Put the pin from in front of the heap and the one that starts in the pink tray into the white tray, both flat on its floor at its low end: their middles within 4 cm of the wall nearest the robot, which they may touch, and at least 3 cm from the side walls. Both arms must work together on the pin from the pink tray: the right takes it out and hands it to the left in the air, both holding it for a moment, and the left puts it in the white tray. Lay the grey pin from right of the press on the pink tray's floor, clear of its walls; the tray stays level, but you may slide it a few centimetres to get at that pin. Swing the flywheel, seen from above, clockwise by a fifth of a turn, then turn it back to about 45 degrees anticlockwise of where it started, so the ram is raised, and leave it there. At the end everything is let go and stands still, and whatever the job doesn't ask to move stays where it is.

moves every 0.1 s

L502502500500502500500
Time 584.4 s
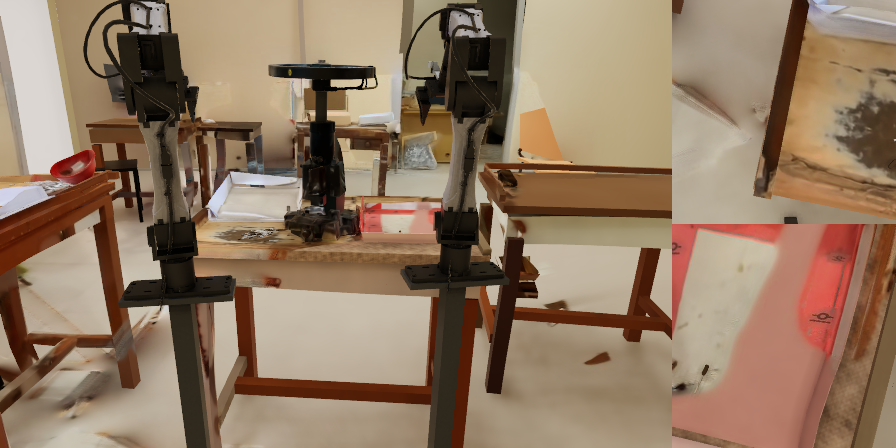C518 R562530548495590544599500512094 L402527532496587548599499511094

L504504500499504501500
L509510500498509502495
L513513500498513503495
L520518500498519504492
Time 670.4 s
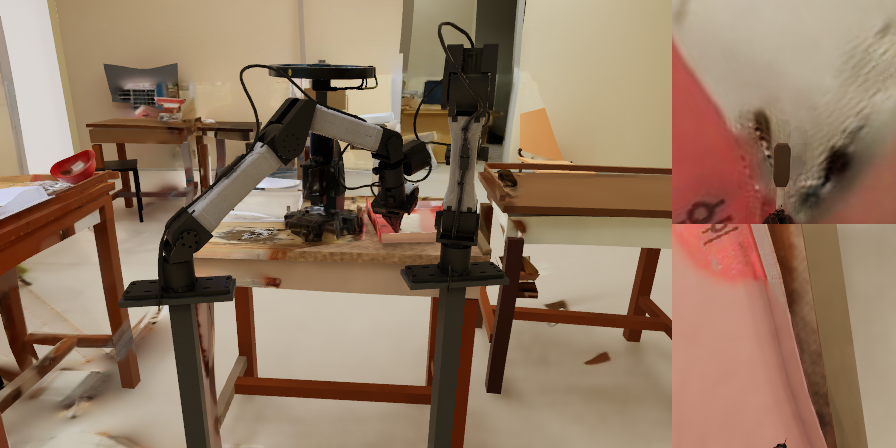C518 R580570547508596526596500471000 L538598538515593534588504452001

L503507503
L503507502
L502507502501500499508
L502506502501500500508
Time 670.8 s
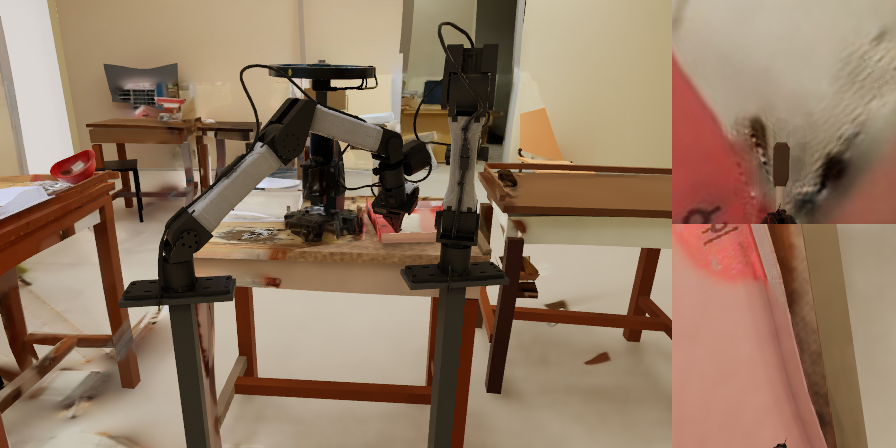C518 R580570547508596526596500471000 L538598539515593534588503452002

L501506501501500500506
L501506502
L501507501
L501506501
L501507501501500500505
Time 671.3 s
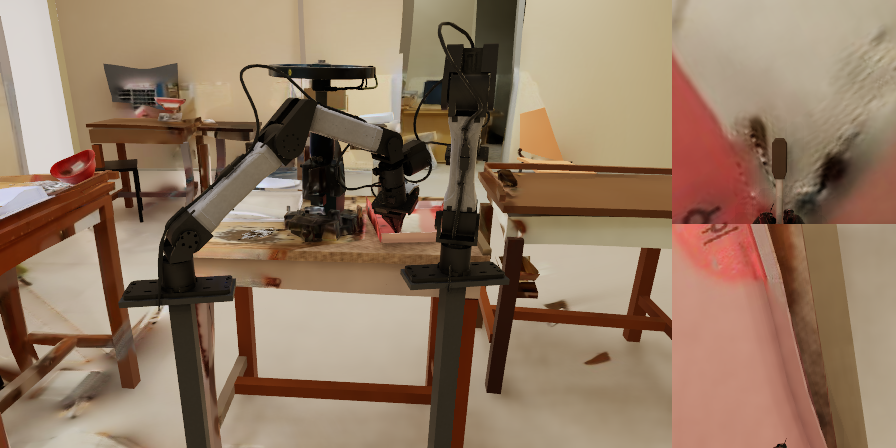C518 R580570547508596526596500471000 L538598539515593534588503452006

L501506502501500500505
L501506501
L501506501
L501506501
L501506501
L501506501
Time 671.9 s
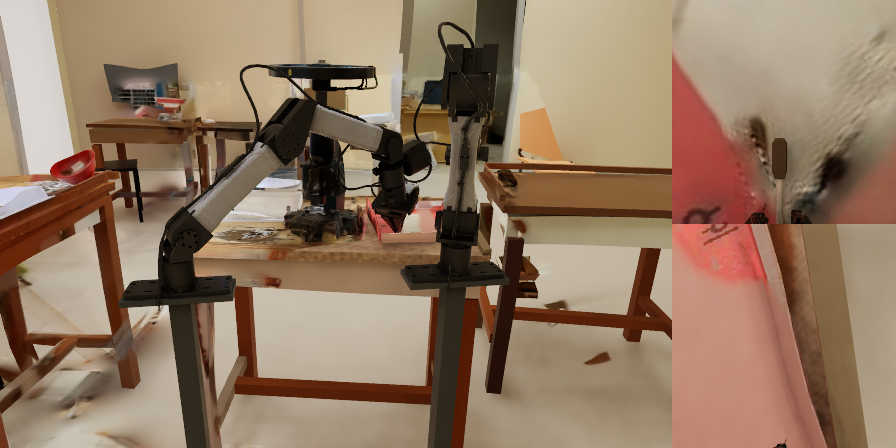C518 R580570547508596526596500471000 L538598539516593534588503452010

L501506501
L501506501
L500505501
L500504501
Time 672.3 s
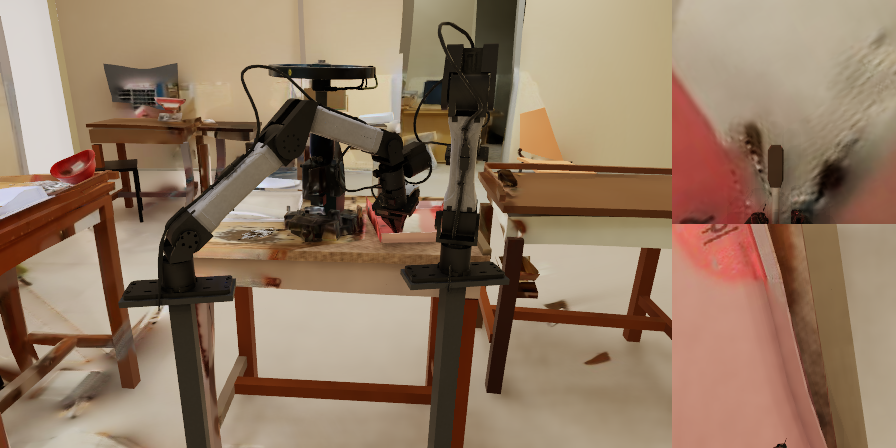C518 R580570547508596526596500471000 L538599539516593534588503452010

L500502501
L500502500
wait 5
L499498500
L499495500
L499483500
L499471500
L499455499502500500500
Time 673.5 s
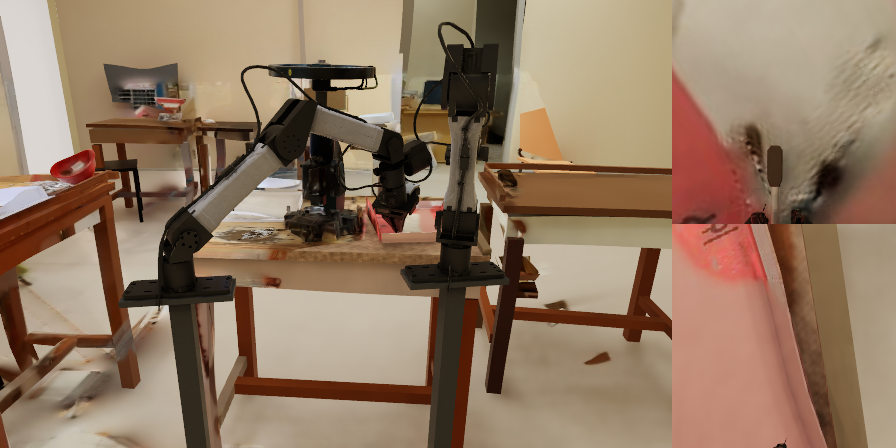C518 R580570547508596526596500471000 L539596539516592535588502452010

L498445497503500499500
L493442489506500500500
L489435483509501500500
L480427476514504502511
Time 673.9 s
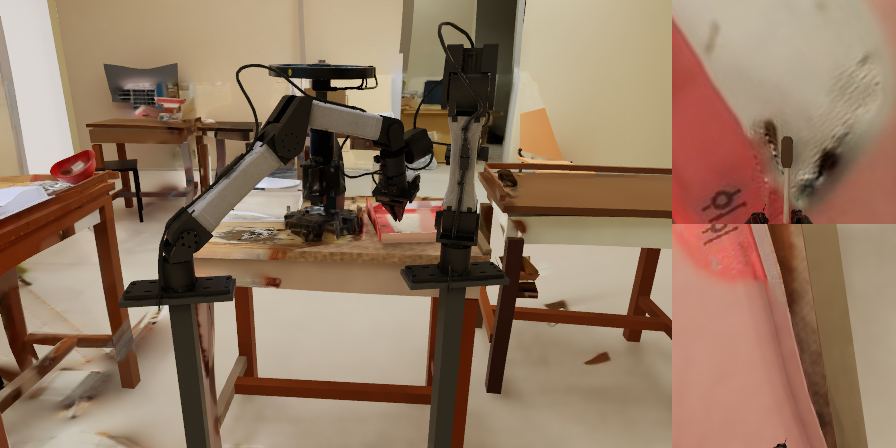C518 R580570547508596526596500471000 L538588538515591538588506452013

L473420469518508503511
L464422467520511507516
L461428471522513509511
L461434475523514510515
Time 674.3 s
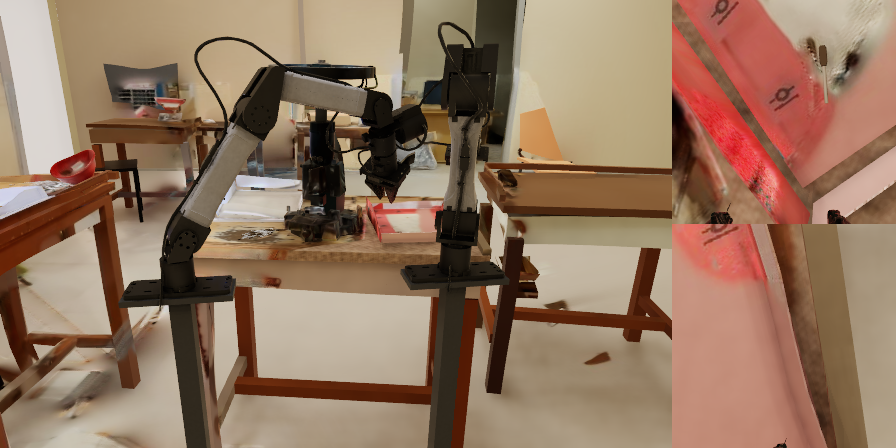C518 R580570547508596526596500471000 L529574528512587548582518446031

L460439476523514512510
L465439479524515511513
L467438481525515511508
L470439484525514511510
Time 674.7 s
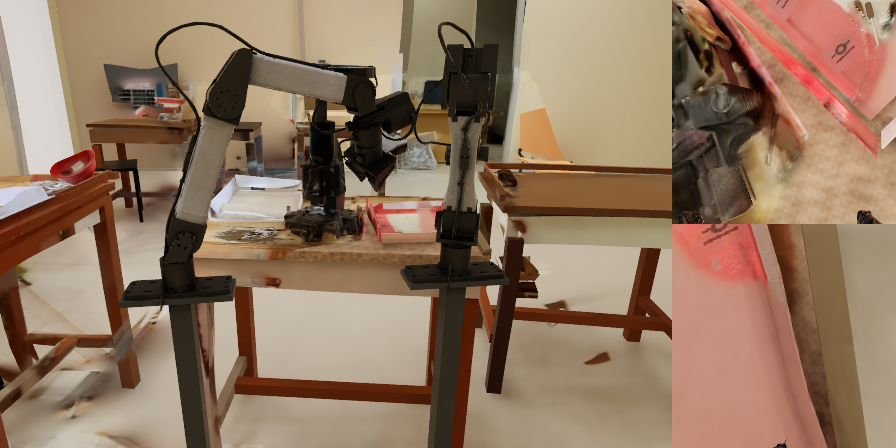C518 R580570547508596526596500471000 L518561519509577563568542440049

L473439486525514511507
L477441489525514511508
L478442491526514512505
L480442493526513511507
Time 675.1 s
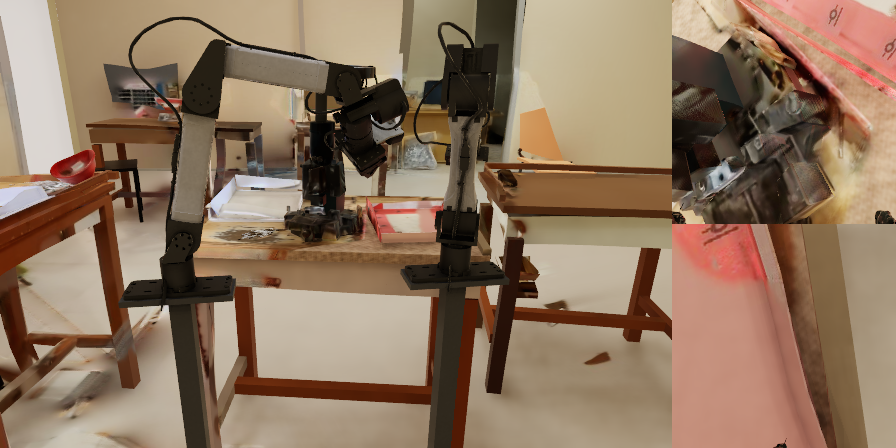C518 R580570547508596526596500471000 L513550514511564576552562441059

L482441494526513510505
L484440494526513509506
L484439493526513509500
L484439492526513508507
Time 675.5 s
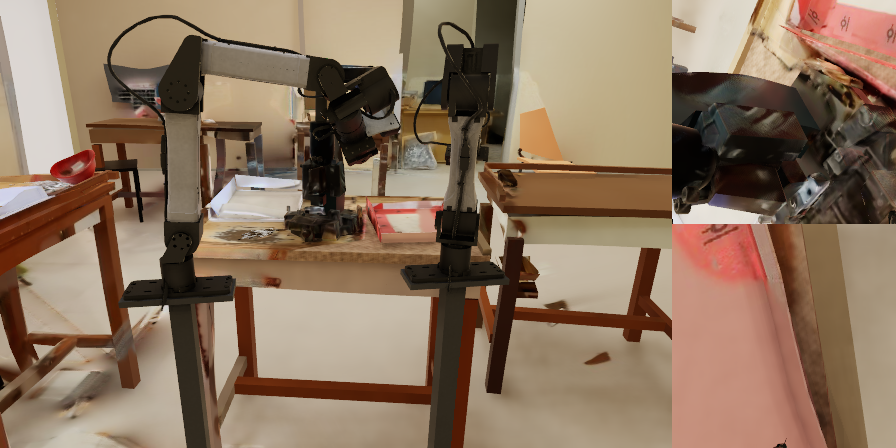C518 R580570547508596526596500471000 L510539512517548586535579449066

L484439492526513508505
L485439492526513508507
L486438491526513507505
L486438490526513507506
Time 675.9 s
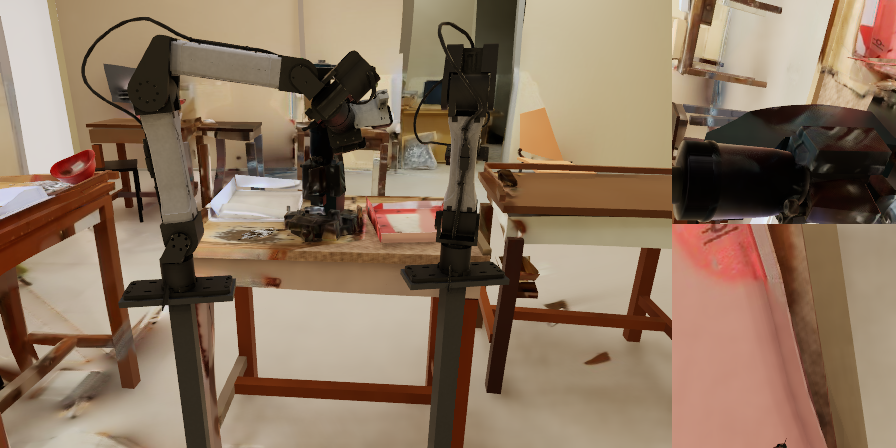C518 R580570547508596526596500471000 L507529509526531591517592464075

L486438490526513507500
L486437490525512506507
L486436489525512506505
L486437489524512505506
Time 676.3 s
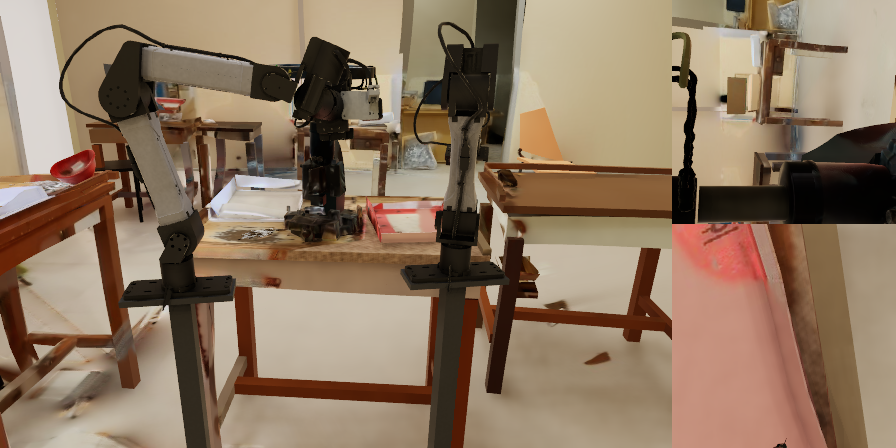C518 R580570547508596526596500471000 L504518507536515592502599484082

L485439489523513505500
L486445496519511503500
L488451501516511501500
L490462509511509499500
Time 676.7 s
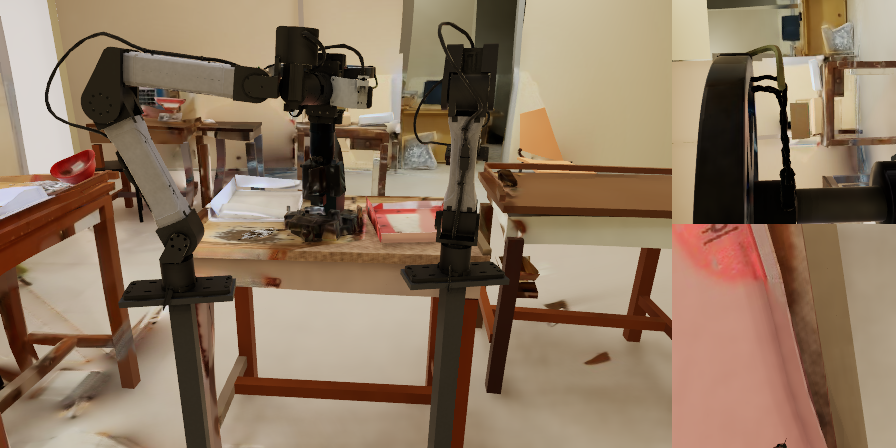C518 R580570547508596526596500471000 L501508507543503590493600500085

L490470515507507498500
L492475511504506497500
L494477503503506495500
L495477497503506494500
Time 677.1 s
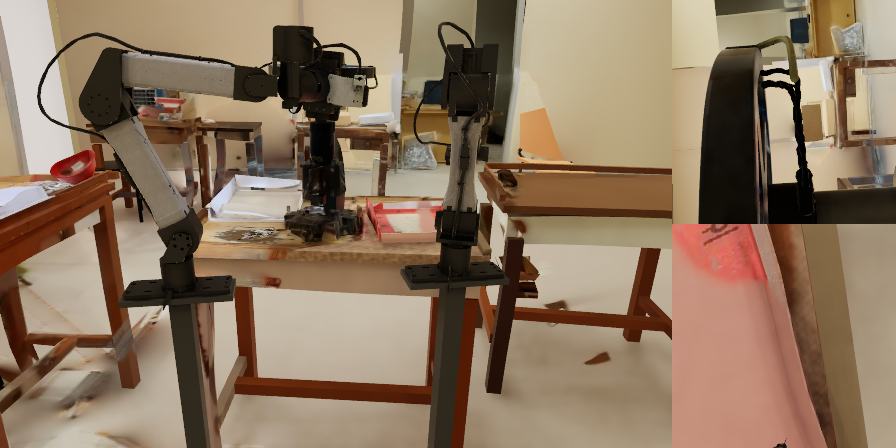C518 R580570547508596526596500471000 L501507512544502590490600502085

L494477496503505494500
L492477497503504494500
L492477497502504493500
L492477497502504493500
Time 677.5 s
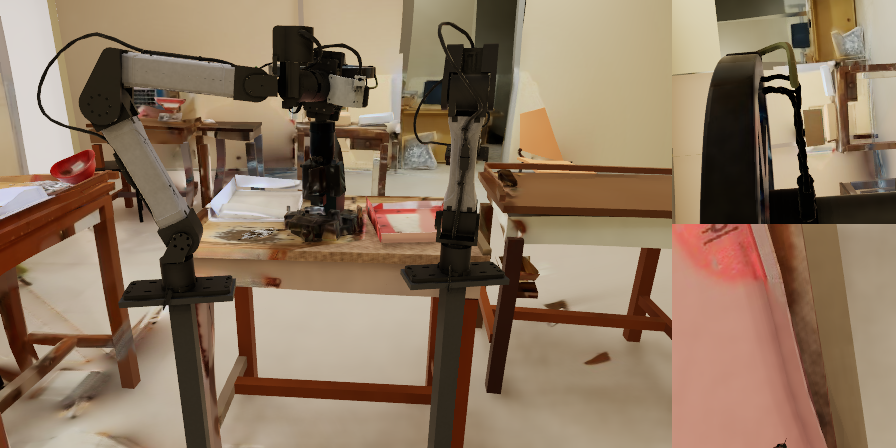C518 R580570547508596526596500471000 L501507512545502589490599503085

L492477496502504493500
L491477496502504493500
L491477496502503493500
L491477496502503493500
L491477497502503493500
L491477497502503493500
L491477497502503493500
L491477496502503493500
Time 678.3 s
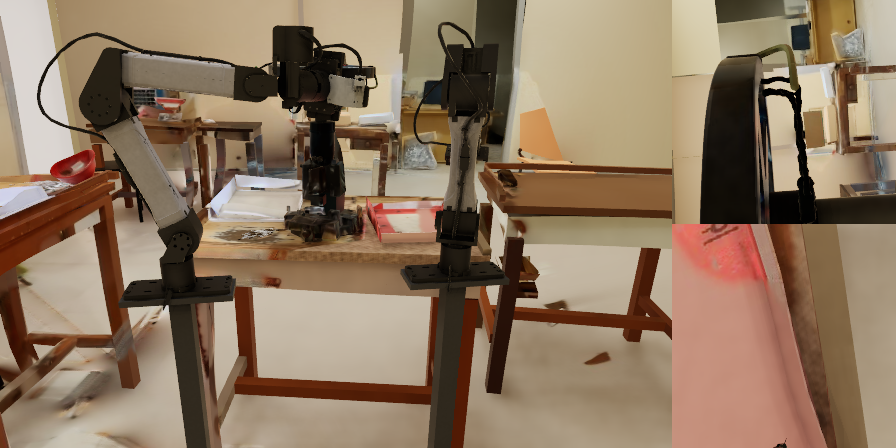C518 R580570547508596526596500471000 L501507512545502589490599503085

L500500500500500500500
L500500500
hold
hold
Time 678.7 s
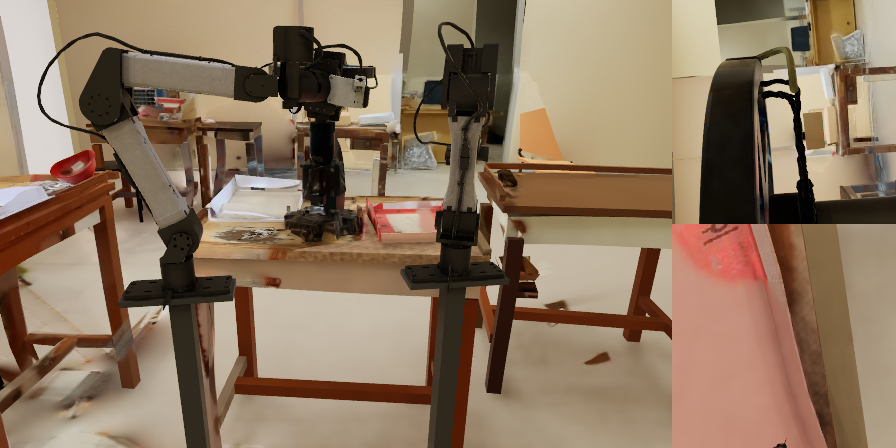C518 R580570547508596526596500471000 L502507512545502589490599503085

L499498499
L499497499
L498496501500501499500
L497494503
L493490508500501497500
L490485512501502496500
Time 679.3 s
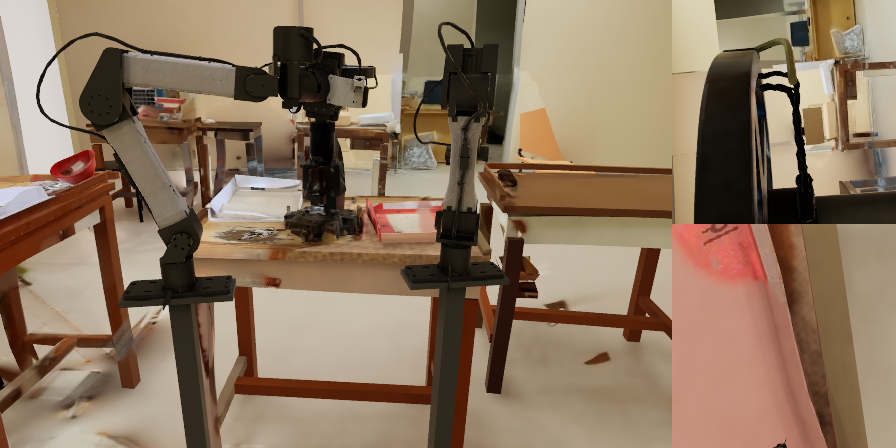C518 R580570547508596526596500471000 L501507514544502590489599503085

L488479516501503494500
L486474516501505493500
L488474514501505493495
L491475509501506493495
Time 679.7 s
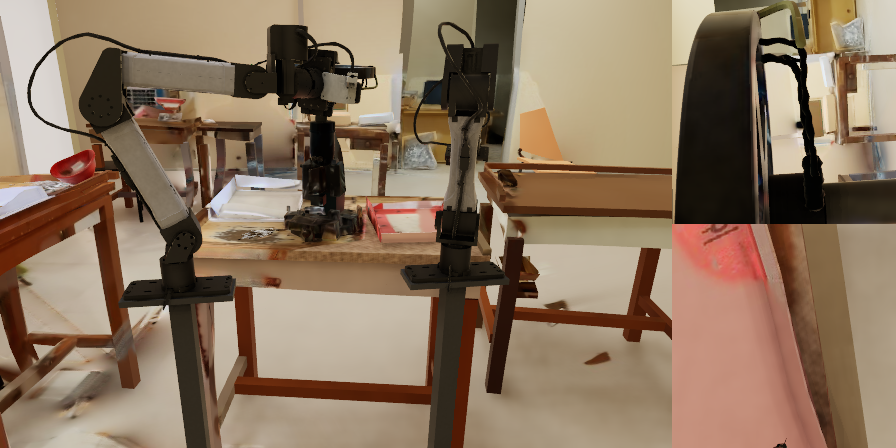C518 R580570547508596526596500471000 L497505521543502590491600502082

L495479505501506493494
L497483501501505494500
L496483501501505494492
L496483501501504494492
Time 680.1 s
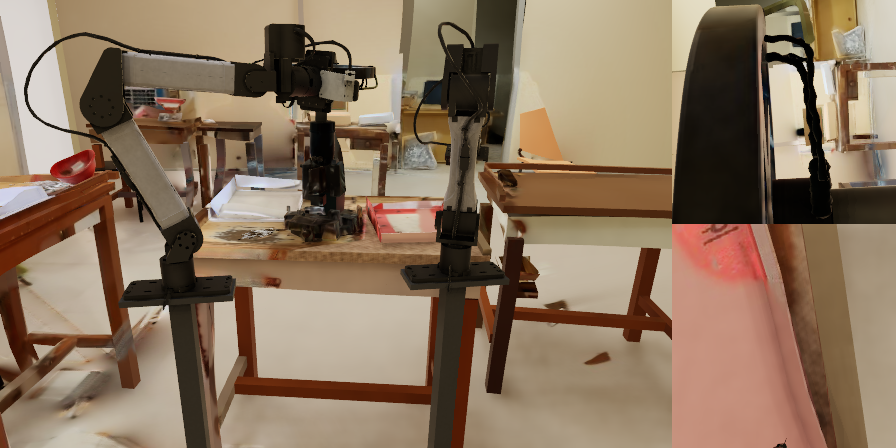C518 R580570547508596526596500471000 L497505524545502589491600502073

L495484503501503494495
L496484503501503494500
L496484502501503494500
L497484499501503495495
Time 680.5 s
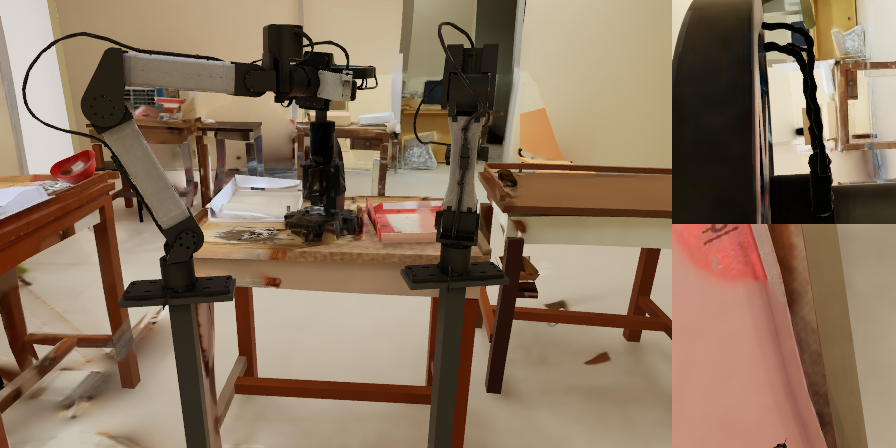C518 R580570547508596526596500471000 L496505526545502589491600502071

L499484497501503495495
L499484496501503495492
L498484496501503495492
L498484496501503495492
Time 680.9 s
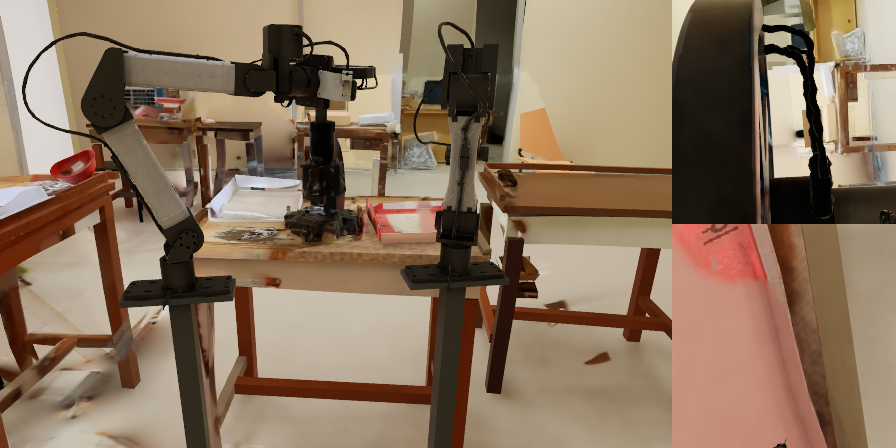C518 R580570547508596526596500471000 L496505526545502589492600502059

L498484496501503495492
L498485497501502495494
L498487497501502495500
L497487497501502495500
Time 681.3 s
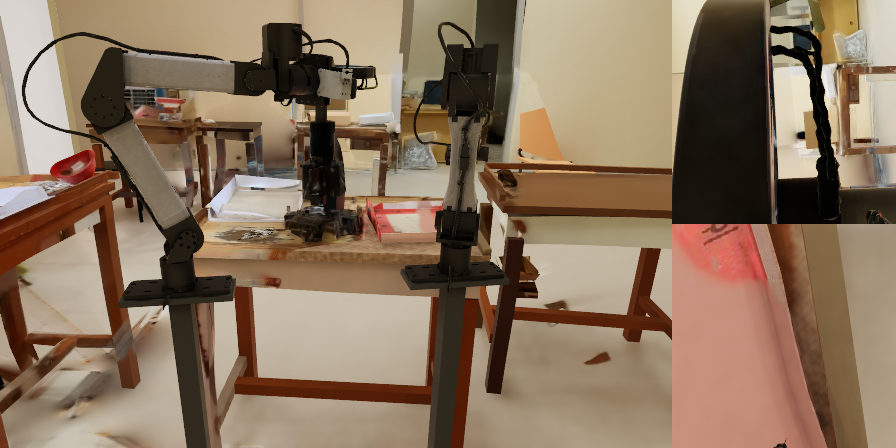C518 R580570547508596526596500471000 L496504526546501589492600503053

L497487497501502495500
L497488497501502495500
L497487497501502495495
L497487497501502495495
L497489497500502496492
L497490497500502496492
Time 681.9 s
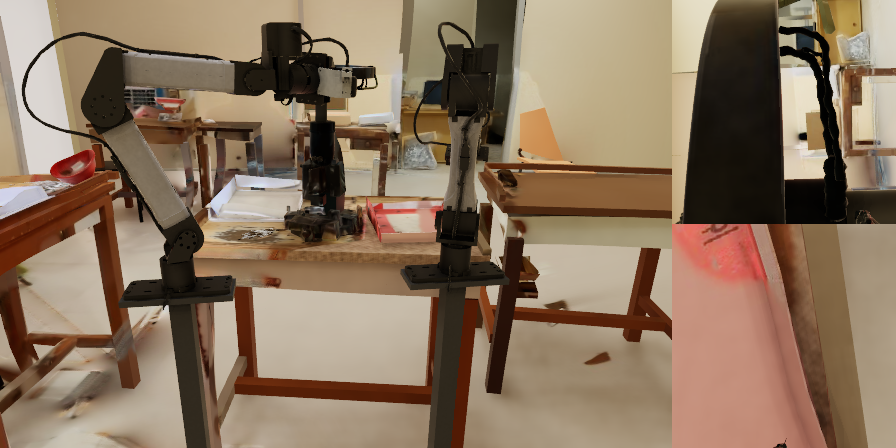C518 R580570547508596526596500471000 L496503526546500589493600503046

L497491497500502497492
L497492497500502498492
L497493497500502498494
L497495497
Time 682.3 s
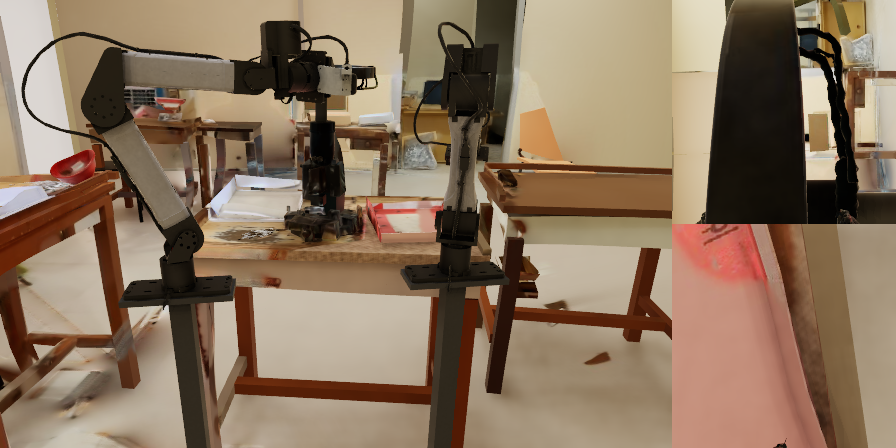C518 R580570547508596526596500471000 L496502526546499589495600504035

L497496497
L497496497
L497496497
L497496497499501499495
L497496497499501499495
L497497497499501499492
